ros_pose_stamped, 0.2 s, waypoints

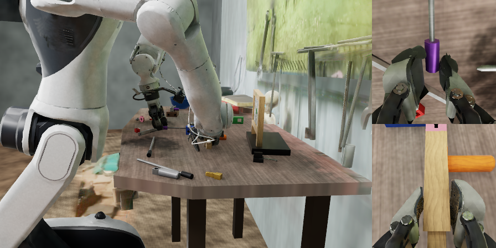R 404 -22 23, 10 86 -50, 99 -12 0, 28. L 242 125 29, 24 -2 -97, -11 -99 0, 13. Camera 214 -1083 336, 10 97 -24, 99 -11 0
right_pose: {position: {x: 0.4043, y: -0.0217, z: 0.0234}, orientation: {x: -0.647, y: -0.574, z: -0.373, w: 0.334}}
right_gripper: {position: 0.0283}
left_pose: {position: {x: 0.2419, y: 0.1252, z: 0.0292}, orientation: {x: 0.991, y: -0.054, z: 0.121, w: 0.005}}
left_gripper: {position: 0.0135}

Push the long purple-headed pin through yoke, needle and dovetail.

right_pose: {position: {x: 0.4043, y: -0.0217, z: 0.0235}, orientation: {x: -0.648, y: -0.574, z: -0.374, w: 0.334}}
right_gripper: {position: 0.0000}
left_pose: {position: {x: 0.2548, y: 0.1238, z: 0.0292}, orientation: {x: 0.991, y: -0.053, z: 0.122, w: 0.005}}
left_gripper: {position: 0.0000}
